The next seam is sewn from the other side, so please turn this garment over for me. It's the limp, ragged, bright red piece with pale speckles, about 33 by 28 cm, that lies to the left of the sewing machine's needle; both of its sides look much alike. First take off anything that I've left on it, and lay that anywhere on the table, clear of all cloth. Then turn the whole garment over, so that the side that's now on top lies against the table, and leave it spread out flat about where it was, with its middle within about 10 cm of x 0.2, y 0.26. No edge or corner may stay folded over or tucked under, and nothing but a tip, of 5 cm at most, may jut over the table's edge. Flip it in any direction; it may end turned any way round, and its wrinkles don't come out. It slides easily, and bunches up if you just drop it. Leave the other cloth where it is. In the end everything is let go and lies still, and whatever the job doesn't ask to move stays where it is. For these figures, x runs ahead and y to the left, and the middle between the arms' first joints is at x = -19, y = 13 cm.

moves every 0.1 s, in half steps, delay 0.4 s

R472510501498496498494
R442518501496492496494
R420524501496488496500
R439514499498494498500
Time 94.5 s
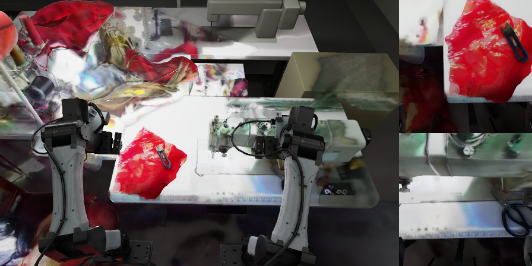C556 R560671348500588548600501498098 L423672351502590543600499498098

R447510498500498496493
R442512501500500496493
R423518499499494494500
R443514499
R448514502500502496494
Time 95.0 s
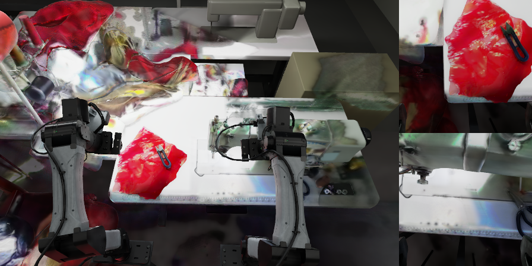C556 R548675348498590544600499507090 L423672351502590543600499498098

R444516505498502496494
R424522505495496495500
R444522505
R447524508496500496493
R445526510498500496493
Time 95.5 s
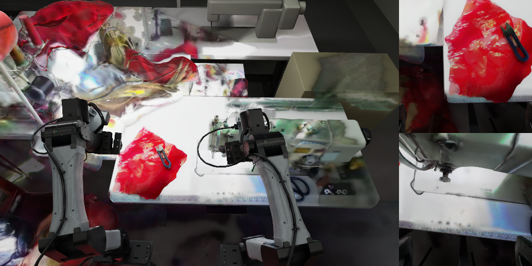C556 R533679348497591542599496515081 L423672351502590543600499498098

R427532511495494495500
R443528511495496495500
R447528514496498496494
R444526519498498496494
R428530521498494496500
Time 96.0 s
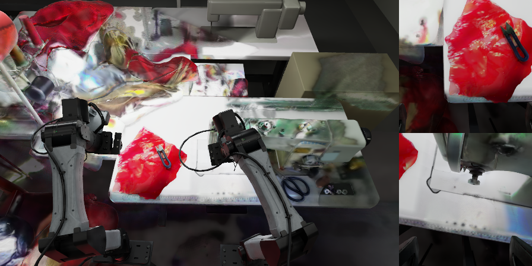C556 R519684349497592538597494522075 L423672351502590543600499498098

R442520519
R444518525500496500500
R443518529500496502500
R429526532498494502500
R441524525
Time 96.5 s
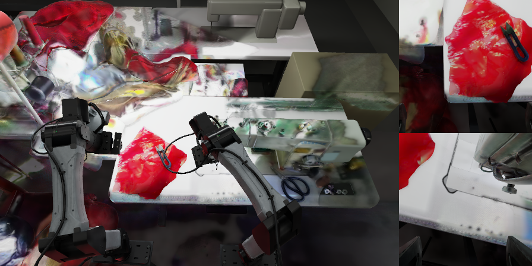C556 R506693351498595532595492529069 L423672351502590543600499498098

R442526525496496502494
R439526529496494502494
R428534535495492505500
R441530525495494505500
R442534523492492503500
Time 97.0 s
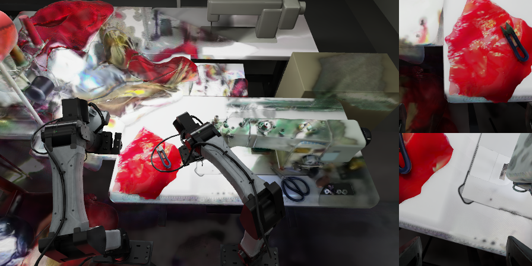C556 R496700357498596529594492533065 L423672351502590543600499498098

R439530525492492503500
R427538533492490503500
R444534519492490503500
R446538516490490501494
R442536521490488501494
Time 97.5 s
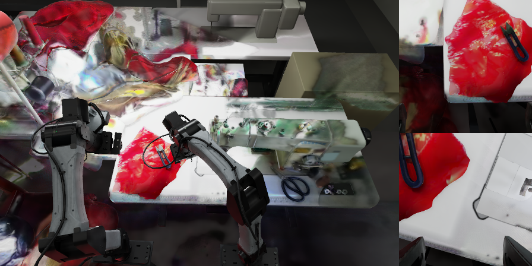C556 R487707363497596526593493536064 L423672351502590543600499498098

R431538528490488501500
R447538512490488499500
R458538503488488497500
R464528500490490499500
R462522504492490499500
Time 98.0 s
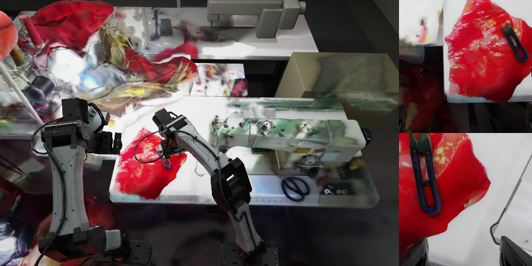C556 R474717371494597523591496541059 L423672351502590543600499498098

R468524500490490499500
R475524493490490497500
R481520490490492497500
R483518490490492497500
R481516490492494497500
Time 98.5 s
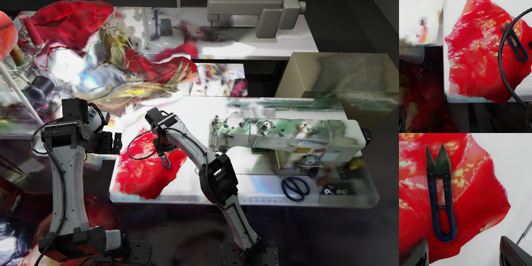C556 R468722375493598520590497544059 L423672351502590543600499498098

R483518490492494497500
R482520488490494497500
R486516487492494497500
R492512485492494497500
R496510482492494497500
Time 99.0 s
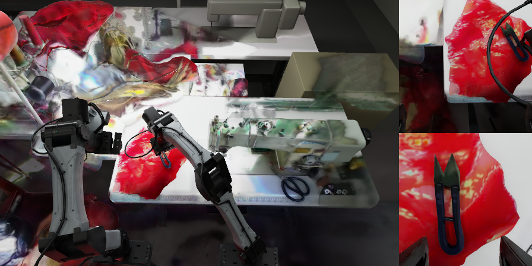C556 R464724376493598518589498546059 L423672351502590543600499498098

R494508483494494497500
R494508485494494497500
R494508485494496497500
R494508487494496499500
R499506490
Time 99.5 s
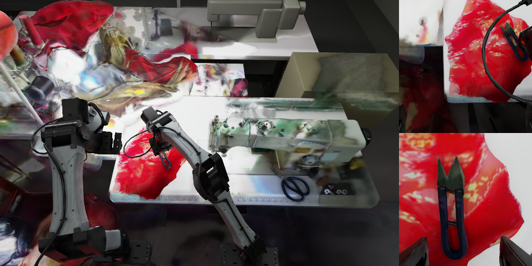C556 R464725376493598517589498546059 L423672351502590543600499498098

R501504494
hold
hold
hold
R494526499498500498494
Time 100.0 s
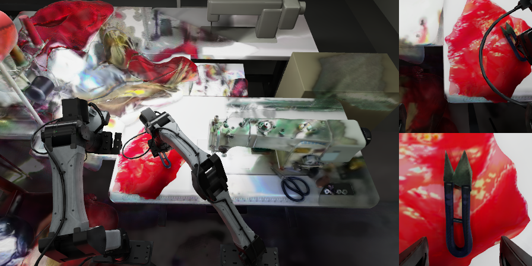C556 R463726375493599514588499548059 L423672351502590543600499498098

R488552497493500495494
R487568493491498493500
R487572493491500495500
R490552497494500497500
R492538503496500498500
R495524505
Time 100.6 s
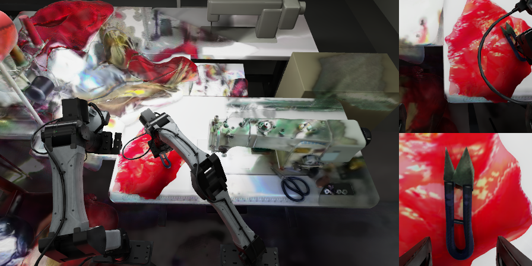C556 R462732374495599511587499549053 L423672351502590543600499498098

R495512505
R496500504502502502460
R496500504502502502460
R498502502500502502466
R498502500500502502472
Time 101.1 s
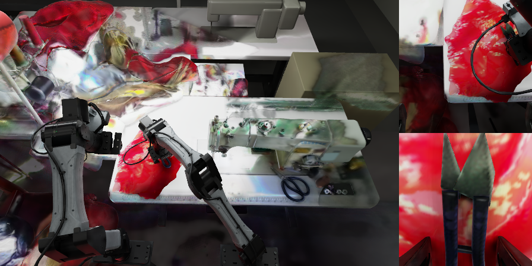C556 R461740373498600507587498550044 L423672351502590543600499498098

R498504500500502502472
R500502500500502500472
hold
hold
R500486500502502502490
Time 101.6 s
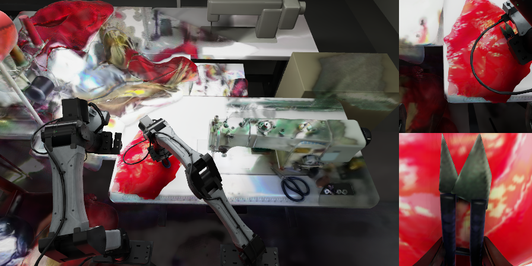C556 R461740374497600508587498550029 L423672351502590543600499498098

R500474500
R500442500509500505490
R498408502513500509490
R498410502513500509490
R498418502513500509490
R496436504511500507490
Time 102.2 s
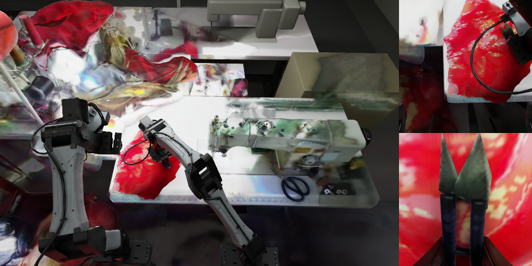C556 R461740374497600508587498549029 L423672351502590543600499498098

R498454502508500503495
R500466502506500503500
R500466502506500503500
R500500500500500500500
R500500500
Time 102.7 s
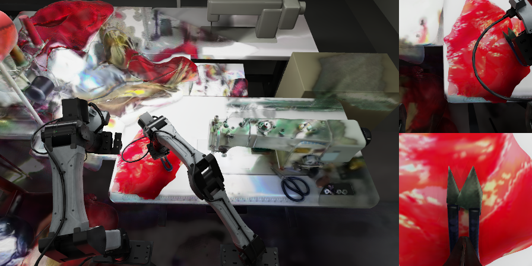C556 R461733374495599511587499549000 L423672351502590543600499498098

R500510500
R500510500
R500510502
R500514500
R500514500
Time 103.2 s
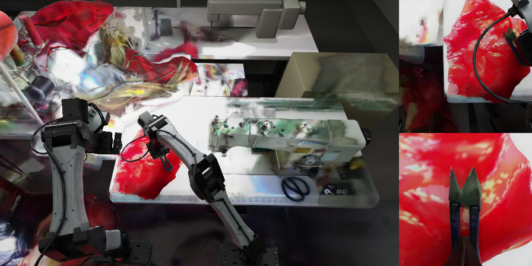C556 R461731374494599512587500549000 L423672351502590543600499498098

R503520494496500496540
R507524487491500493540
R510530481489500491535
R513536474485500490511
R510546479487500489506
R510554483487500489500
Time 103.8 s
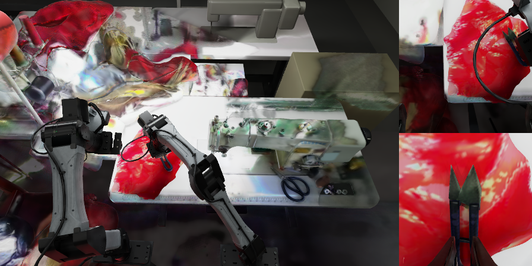C556 R461731373494599511587499549041 L423672351501590543600499498098

R507558487487500491500
R507554489487500493500
R507550489489500493500
R507548491489500493500
R507550493489500493500
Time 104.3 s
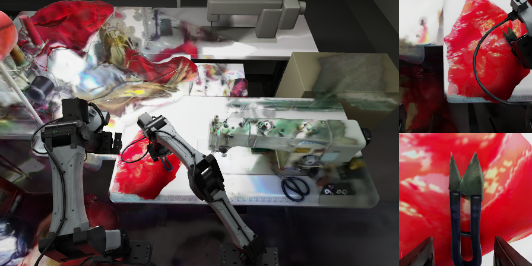C556 R462733371497600508587499550049 L423672351501590543600499498098

R507554493489500493500
R507546493491500495500
R505534495494500497500
R505530495494500497500
R504526496494500497500
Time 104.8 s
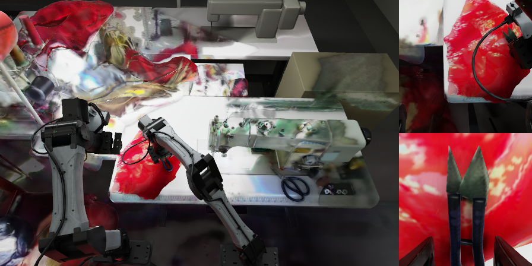C556 R462738371499600505587498550049 L423673351501590543600499498098

R504526498494500497500
R504526498494500497500
R504522496494500497500
R505514495
R505510495
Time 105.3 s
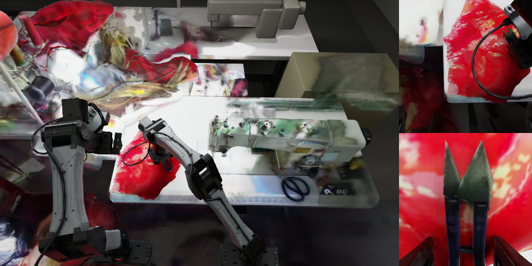C556 R462739370500600504587498550049 L423673351501590543600499498098

R505510495
R505510495
R504508496
R504508496
R504508496
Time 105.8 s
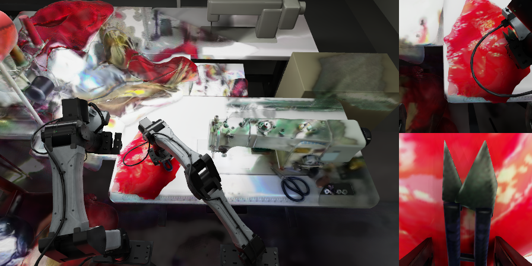C556 R462741370500600503587499550049 L423673351501590543600499498098

R504508498
R504508498
R504506498
R504506498
R504506498500500498495
R504506498500500498495
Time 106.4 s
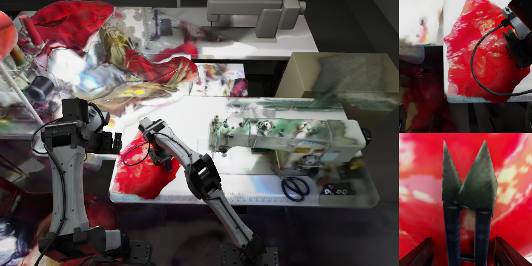C556 R462741370500600502587499550049 L423673351501590543600499498098

R506506497500500498493
R504506498500500498493
R504506498500500498493
R502504496500500498493
R500504496500500498493
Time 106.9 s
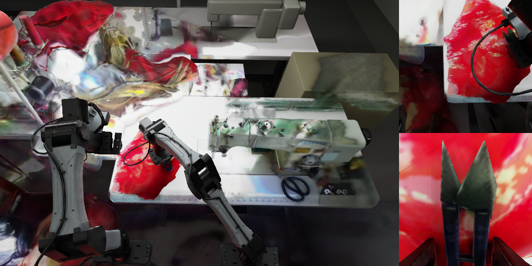C556 R462741370500600502587499549045 L423673351501590543600499498098

R497504494500498500493
R497504494500498500493
R495504495500498500493
R495502493500498500493
R493502493500498500493
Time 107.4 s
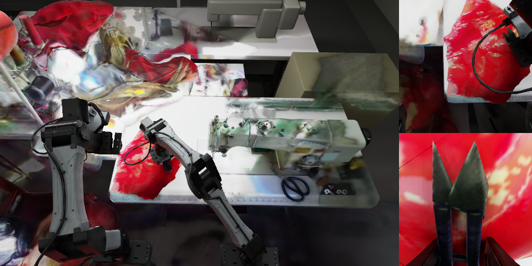C556 R463741371500600502587499549034 L423673351501590543600499498098

R493502493500498500495
R493502493500498500495
R493502493500498500506
R493502493
R493502493
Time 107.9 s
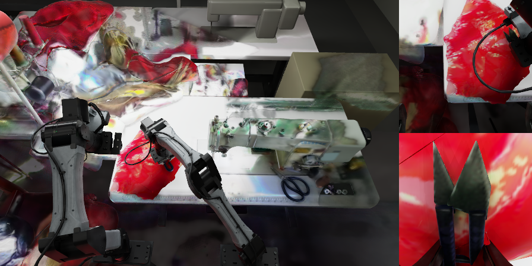C556 R464741371501600501587499549029 L423673351501590543600499498098

R493502493
R493502493
R493502493
R493502493
R493502493
R493494493
R493486493502498502500
R493470495504498504500
R493452495509498505500
R491454495508498503500
R491454495506498503500
R492456497509498505500
R490456499509498505500
R488458501509498505500
R488456501509498505500
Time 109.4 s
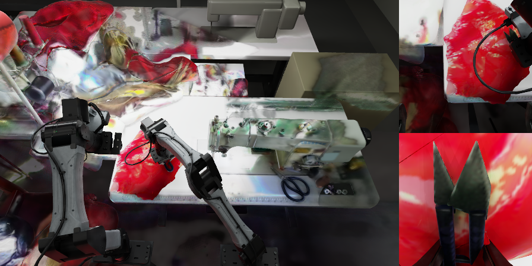C556 R464741370501600501587498549029 L423673351501590543600499498098

R488458501509498505500
R489460505511498507500
R489464509511500507500
R493470513509500507500
R497486512507502505500
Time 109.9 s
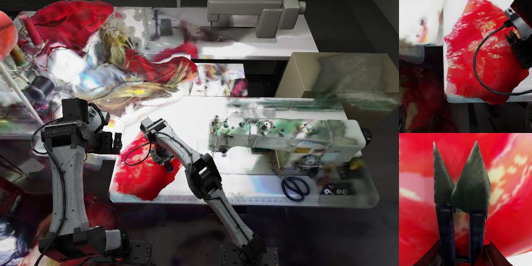C556 R464740369502600500587498550029 L423673351501590543600499498098

R499504510
R501510508
R503508506
R504506504
R504506502
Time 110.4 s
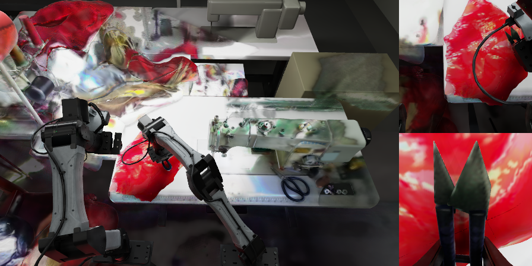C556 R462735369498600504587499550029 L423673351501590543600499498098

R504504500
hold
hold
R520484484502488496500
R538466467503476494500
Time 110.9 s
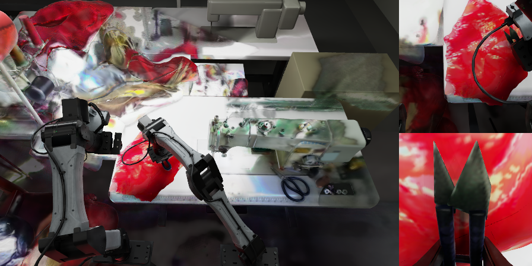C556 R462735370498600505587500550029 L423673351501590543600499498098

R538456467505474495500
R539448473512466501500
R545458473514460502500
R543478473510462499500
R543488475512460501500
R546496477514456500500
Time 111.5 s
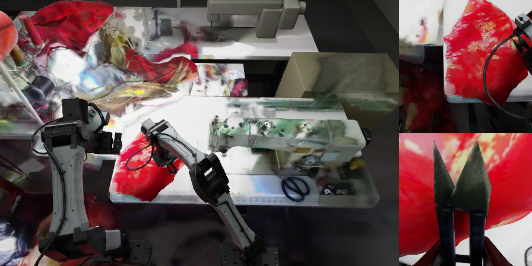C556 R470730362502600505581496559029 L423673351501590543600499498098

R547500474510460499500
R550494480512458501500
R550492482514456502500
R548496480512460501500
R552496480512456499500
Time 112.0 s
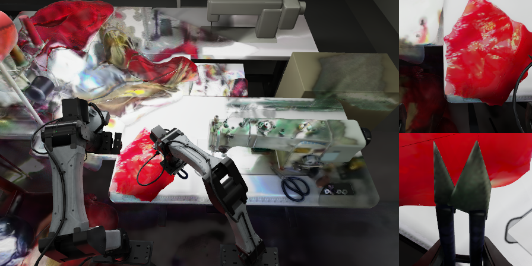C556 R482729352503600508566492575029 L423673351501590543600499498098

R554500484512454499500
R551504486510458499500
R557506489508460497500
R560508493506460497500
R571512488504458496500
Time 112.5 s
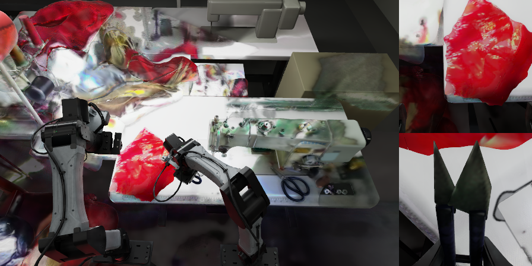C556 R495728346501599514547487587029 L423673351501590543600499498098

R553508490502466498500
R553510492502466498500
R558512497504464498500
R574518493502460496500
R556514494500466498500
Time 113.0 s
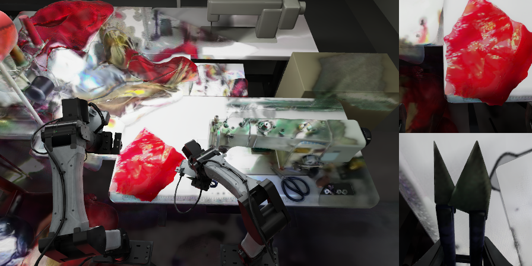C556 R509729342502599516532484593029 L423673351501590543600499498098

R552516498498466500500
R554520500496466500500
R566526498494464501500
R548520498494470501500
R541530503492472503500
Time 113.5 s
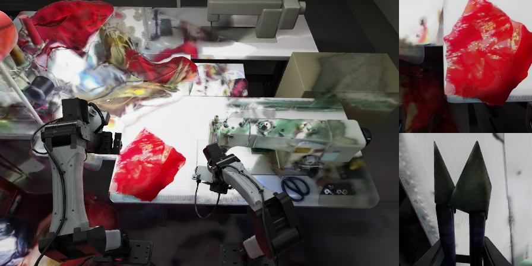C556 R524732341502598518516481597029 L423673351501590543600499498098

R541540507491476505500
R535542504491480505500
R520550500491484505500
R496554496493484507500
R488544497495486507500
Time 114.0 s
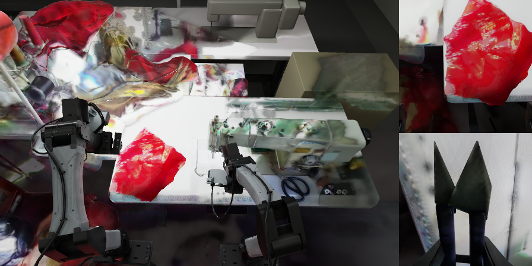C556 R538736343503599516507483598029 L423673351501590543600499498098

R488530497495490507500
R488516501497492506519
R488512499497494506519
R487512495495494507512
R487514493493494507500
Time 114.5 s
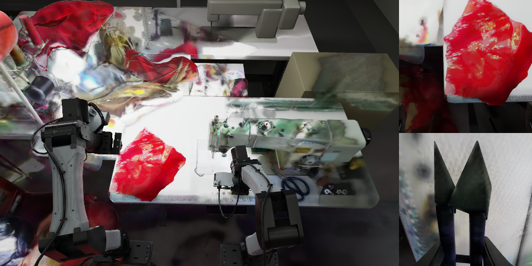C556 R541742342502599515503485599029 L423673351501590543600499498098

R491512491493494505500
R493508493494496503500
R495474493
R499446490
R485426492502502500500 L503520522496490496490
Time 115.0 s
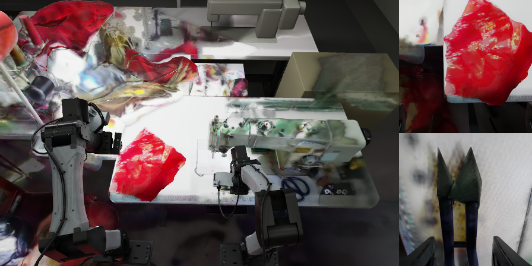C556 R539743343500599514501486599047 L423673351501590543600499498098

R470416500508504501500 L503542542491480493490
R461426494508506501500 L503558558489472491494
R446442490508512501495 L502566568489468489489
R437450493510516501495 L500560570491464491490
R426452501514520500500 L500556572495462491495
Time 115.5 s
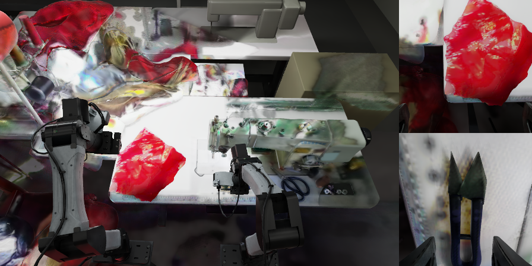C556 R536735342498599515499485599047 L424676353502592540600497502089

R425452511514524500495 L500556570493462491489
R424456519514530502495 L500558568493460491489
R424460523512532503500 L500560568493460489495
R424474525506534501500 L502556566493462491490
R423480529502536502500 L501552564495462491490
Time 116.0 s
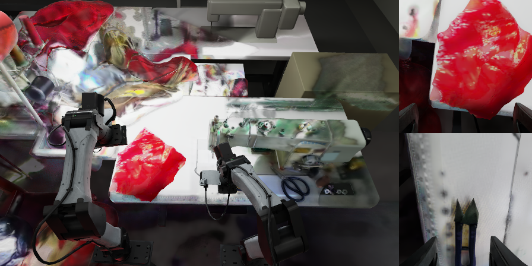C556 R520727340496598519501481598039 L425689365501595531597492521071

R423482533500536504500 L503548564495462491494
R422486535500536504495 L503550560495462493491
R422490537500536504495 L505554558493462493491
R422492537500534504494 L504558552491462495495
R424498543498536502500 L504560548489462495492
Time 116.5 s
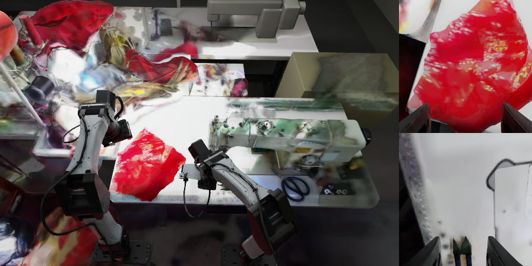C556 R503725344496598520515481597037 L426702376502598522590489542056

R427502545494536499500 L505562542490462497492
R427506549492536497500 L504564536488462497500
R433512548489536495500 L506566532488464497492
R439516543485536494500 L503568530486464498492
R440518541483536494500 L505568528486464498500
